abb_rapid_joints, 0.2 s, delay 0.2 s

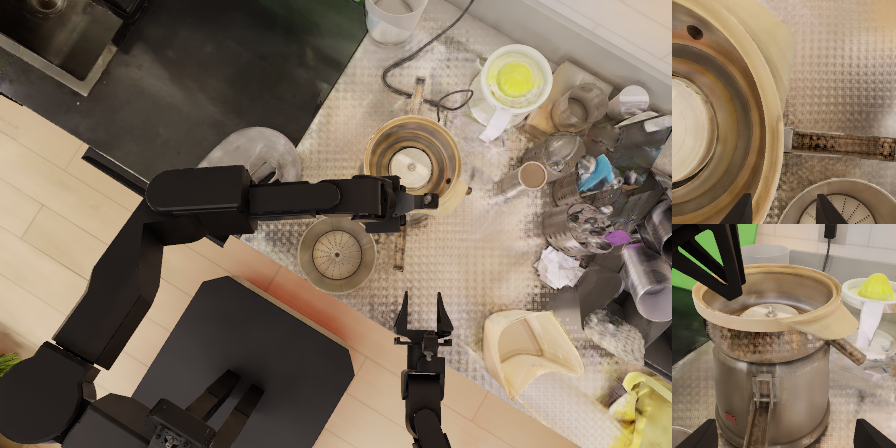R joints -32 67 65 -117 -64 -20 -9, 432 -237 271, 87 48 -13, 48 -87 0, 59. L joints 72 -3 -71 64 67 -2 -70, 554 -114 280, 23 -40 -89, -86 -51 1, 28. Camera 386 -72 1392, 7 4 -100, 52 -86 0
T_ROB_R: MoveAbsJ [-32.3,67.4,64.5,-117.1,-63.9,-19.6,-9.4], vmax, fine, tool0;
T_ROB_R: g_MoveTo 59.1;
T_ROB_L: MoveAbsJ [72.2,-2.9,-70.8,64.0,66.9,-2.5,-70.4], vmax, fine, tool0;
T_ROB_L: g_MoveTo 27.6;

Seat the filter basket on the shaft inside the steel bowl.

T_ROB_R: g_MoveTo 59.6;
T_ROB_L: MoveAbsJ [66.7,-9.6,-66.8,76.5,70.3,12.6,-73.6], vmax, fine, tool0;
T_ROB_L: g_MoveTo 28.1;
